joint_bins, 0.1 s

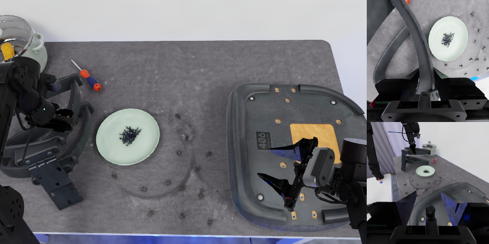R joints -7 61 48 -40 -57 -47, 258 -191 222, 43 79 -42, 88 -48 0, 63. L joints 7 112 109 -83 10 23, 381 326 160, 9 -16 -98, -28 -95 13, 35. Camera 11 -17 850, 49 3 -87, 2 -100 -2

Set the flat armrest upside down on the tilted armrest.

128 128 128 128 128 128 181 128 128 128 128 128 128 0
